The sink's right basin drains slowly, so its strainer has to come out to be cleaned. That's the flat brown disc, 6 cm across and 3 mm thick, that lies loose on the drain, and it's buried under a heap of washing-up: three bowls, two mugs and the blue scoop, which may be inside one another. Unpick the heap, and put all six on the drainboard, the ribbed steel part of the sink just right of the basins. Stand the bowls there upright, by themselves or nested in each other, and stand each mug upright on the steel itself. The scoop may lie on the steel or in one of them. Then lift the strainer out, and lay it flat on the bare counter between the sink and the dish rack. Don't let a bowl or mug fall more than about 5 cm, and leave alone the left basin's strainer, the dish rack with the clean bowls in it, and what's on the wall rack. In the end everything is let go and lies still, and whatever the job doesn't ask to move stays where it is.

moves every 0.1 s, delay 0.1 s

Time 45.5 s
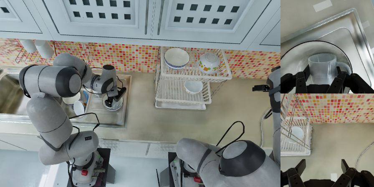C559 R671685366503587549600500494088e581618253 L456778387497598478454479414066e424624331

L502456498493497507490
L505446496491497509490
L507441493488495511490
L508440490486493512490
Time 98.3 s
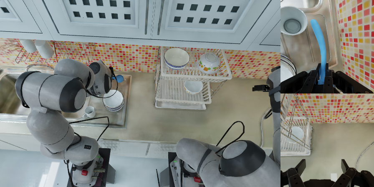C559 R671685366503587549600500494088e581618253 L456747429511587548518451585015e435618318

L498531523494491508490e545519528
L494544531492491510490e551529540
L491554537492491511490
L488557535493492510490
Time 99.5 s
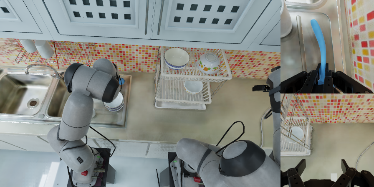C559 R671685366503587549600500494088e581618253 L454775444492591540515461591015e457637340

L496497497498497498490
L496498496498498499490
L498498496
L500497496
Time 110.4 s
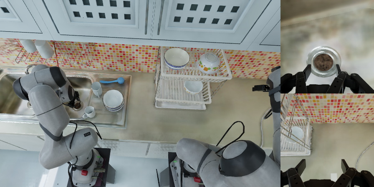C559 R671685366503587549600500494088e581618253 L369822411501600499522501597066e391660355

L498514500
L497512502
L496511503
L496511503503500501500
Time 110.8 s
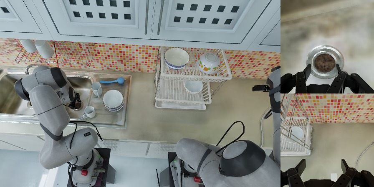C559 R671685366503587549600500494088e581618253 L370825410502600497522502597066e390662356

L496509503503500502500
L496509503503500502500
L496509503503500502500
L496507503
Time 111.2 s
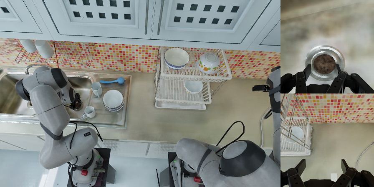C559 R671685366503587549600500494088e581618253 L370828410502600498522502597066e390664356

L495505503
L495503503
L495502503
L495502503
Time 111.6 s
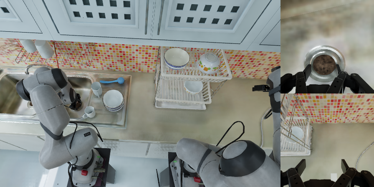C559 R671685366503587549600500494088e581618253 L370828410502600498522502597066e389665357

L495502502
L496502501
L498502500
hold
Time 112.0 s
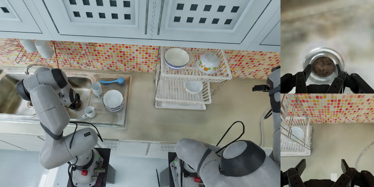C559 R671685366503587549600500494088e581618253 L369829411501600500522500598066e389666357

hold
hold
L501499500499501500492
L500498499499500500492
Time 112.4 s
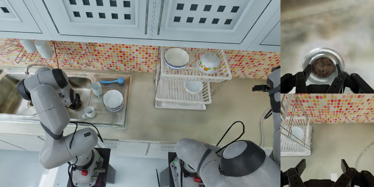C559 R671685366503587549600500494088e581618253 L369829411500600500523500597064e390666357

L499498499499500500495
L499499499
L499499499
L499499499
L499499499
hold
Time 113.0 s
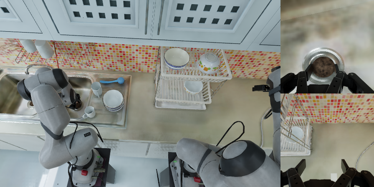C559 R671685366503587549600500494088e581618253 L369829411500600500523500597060e390666357

hold
hold
L501499499499500499495
L501498499500500500495
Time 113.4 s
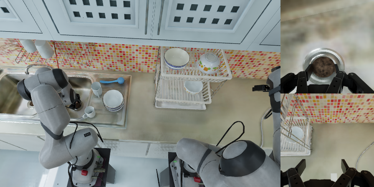C559 R671685366503587549600500494088e581618253 L369829411500600500523500597060e390666357

L501499500500500500495
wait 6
L501499499500500500486
L501499499
L501499499
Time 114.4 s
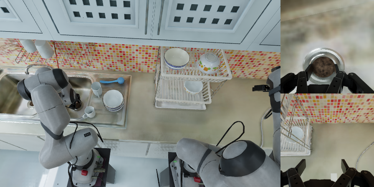C559 R671685366503587549600500494088e581618253 L369829411500600500523500597060e390666357

L500499499
L500499499
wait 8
L501492499
L502484499
L505474497
L508467495501500501490
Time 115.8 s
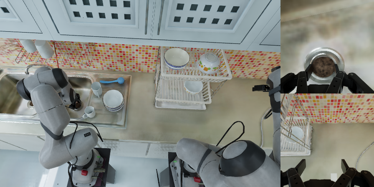C559 R671685366503587549600500494088e581618253 L369826410500600500523500597060e391662356

L515455490502500501490
L522445487502500502490
L530432482504500503490
L536422479505500505490
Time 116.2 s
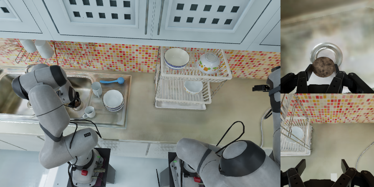C559 R671685366503587549600500494088e581618253 L373814408499600501522499597060e396650351

L540417476506500506490
L542415474506500506490
L544415473506500506490
L545416474507500506490
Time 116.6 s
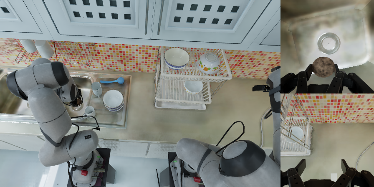C559 R671685366503587549600500494088e581618253 L383794402494600504523497597060e407634341

L548419474507500506490
L551420474506500505490
L555423475505500504490
L558425477506499504490
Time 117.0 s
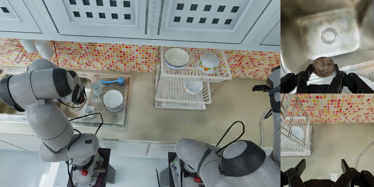C559 R671685366503587549600500494088e581618253 L398772395488599509524494597059e419619320

L562431481506499503490
L568436484505500503490
L575445488504500503490
L581453493504500502490e504501444
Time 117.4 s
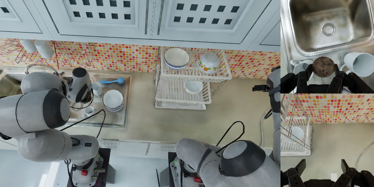C559 R671685366503587549600500494088e581618253 L416754388484598513524491597059e424612294

L587465498503500500490e503501468
L590474501
L593483506
L595488511
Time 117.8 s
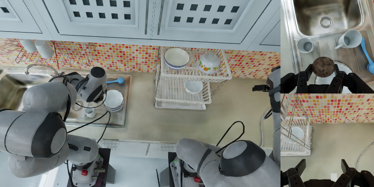C559 R671685366503587549600500494088e581618253 L443744384482597517525488596059e426612282

L597495516499499497490
L599503519497499496490
L599516523494499495490
L599527527492499493490
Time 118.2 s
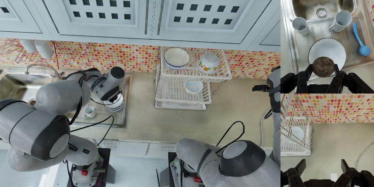C559 R671685366503587549600500494088e581618253 L465741385482597519525486596059e430612287

L594542533490499491490
L589553537489499490490
L580565540488499488490
L575573542488499486490
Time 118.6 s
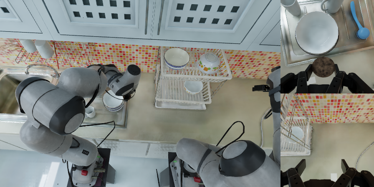C559 R671685366503587549600500494088e581618253 L487750391486598513524491597059e438615306

L564577539489499487490
L555578536490499488490
L542565530493500490490
L532552525495500491490
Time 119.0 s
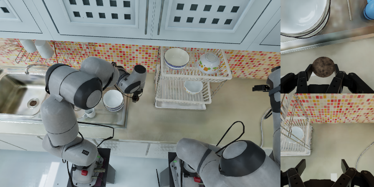C559 R671685366503587549600500494088e581618253 L501772398494600502522499597059e446626330

L524533521498500493490
L519517518499501494490
L516507515500501495490
L515503514501501495490
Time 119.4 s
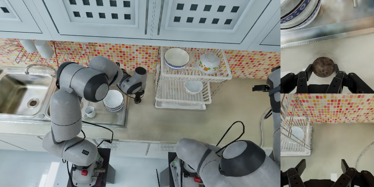C559 R671685366503587549600500494088e581618253 L504780400496600499521501598059e449632338

L514503512500501495490
L513504511500501496490
L511505509500501496490
L508506506
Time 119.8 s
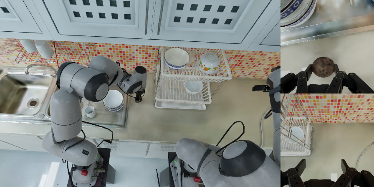C559 R671685366503587549600500494088e581618253 L506779402499600500522500598059e449633339

L505505503
L502503501
hold
L500498499
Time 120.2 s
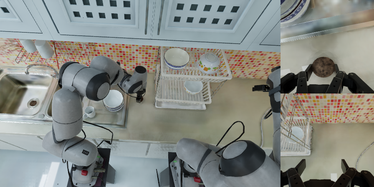C559 R671685366503587549600500494088e581618253 L507781403501600500522500597059e450634340

L500497499
L499498499
L499498498
L499498498
L499498498
L499498498
L499498499
L499498499
L498498499
L498503499
L498507498
L498510498
L499512498
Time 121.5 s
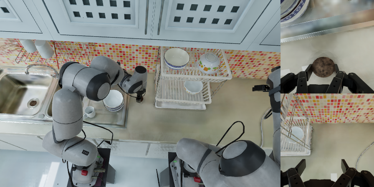C559 R671685366503587549600500494088e581618253 L507781403500600500523500597059e450634340

L500514499
L501514499
L502515500
L502516500
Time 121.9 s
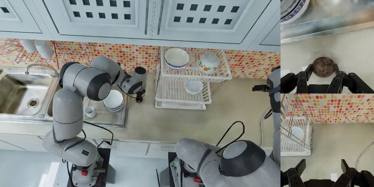C559 R671685366503587549600500494088e581618253 L507783403500600500522500597059e451635341

L502514500
L502512501
L502509501
L502508502
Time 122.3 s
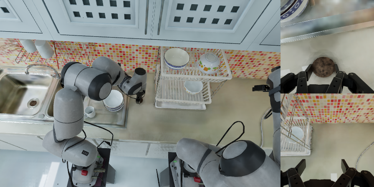C559 R671685366503587549600500494088e581618253 L507784402501600500522500597059e451635341

L502507502
L502507502
L501507502
L501506502
L501504503
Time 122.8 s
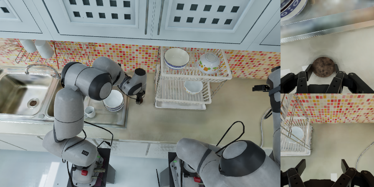C559 R671685366503587549600500494088e581618253 L507786402501600499523500597059e451636342

L501501503
L501499503
L500499502
hold
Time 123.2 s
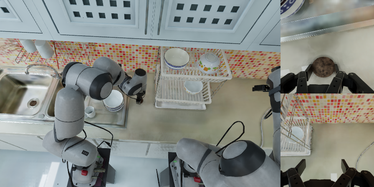C559 R671685366503587549600500494088e581618253 L507787403501600500522500597059e451637343

hold
hold
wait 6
L499499499500500501514
L499499499500500501514
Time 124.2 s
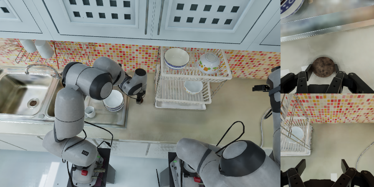C559 R671685366503587549600500494088e581618253 L507787403501600500522500597059e452637343

L499499499500500501514
L499499499499500500507
hold
hold
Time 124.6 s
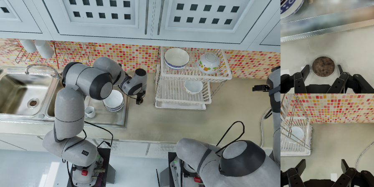C559 R671685366503587549600500494088e581618253 L507787403501600500522500597074e451637343

hold
hold
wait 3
L501489499
L501478499
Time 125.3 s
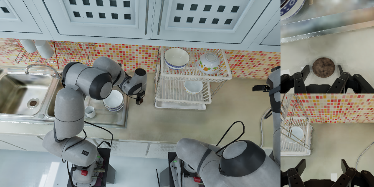C559 R671685366503587549600500494088e581618253 L507786403500600500522500598074e451637343

L499461495
L496447492
L489433482
L482425473
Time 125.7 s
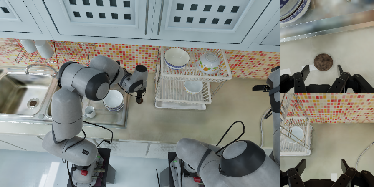C559 R671685366503587549600500494088e581618253 L508777404500600499522501598074e449632338

L477427467
L475432466
L478448470
L482462475
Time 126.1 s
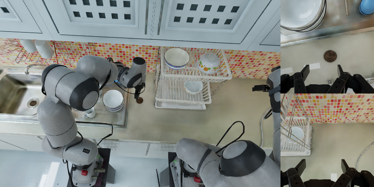C559 R671685366503587549600500494088e581618253 L503754397500600499522501598074e443621322

L488480482
L492492488
L495500492
L497502494
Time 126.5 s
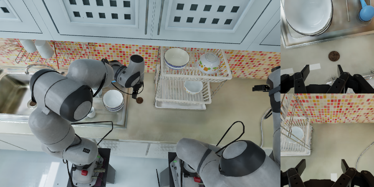C559 R671685366503587549600500494088e581618253 L500748394499600500522500598074e440617314

L498502496
L499501497
L500500498
hold
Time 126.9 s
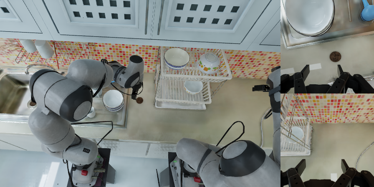C559 R671685366503587549600500494088e581618253 L500749393500600499522501598074e440617314

hold
hold
hold
hold
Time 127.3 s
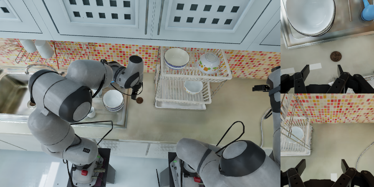C559 R671685366503587549600500494088e581618253 L500749392500600499522501597074e440617313

hold
hold
hold
hold
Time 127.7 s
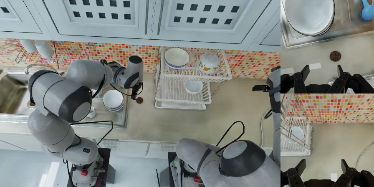C559 R671685366503587549600500494088e581618253 L500749393501600499522500597074e440617313

hold
hold
hold
hold
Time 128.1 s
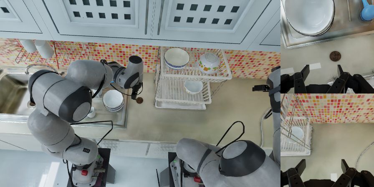C559 R671685366503587549600500494088e581618253 L500749393501600500522500597074e440617313

hold
hold
hold
hold
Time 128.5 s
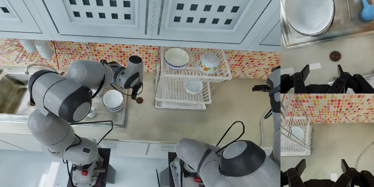C559 R671685366503587549600500494088e581618253 L500749393501600500522500597074e440617313

hold
hold
hold
hold
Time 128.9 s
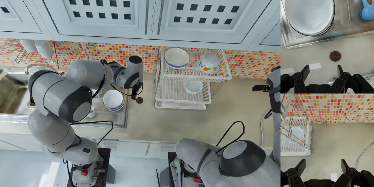C559 R671685366503587549600500494088e581618253 L500749393501600500522500597074e440617313

done
